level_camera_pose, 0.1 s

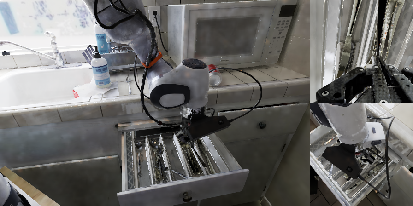R 124 482 501, 7 99 12, -94 11 -31, 4. Camera 311, -2 50 87, 100 4 0
R531621375507599512406511469004

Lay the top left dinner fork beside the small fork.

R530611368510599503406511469000
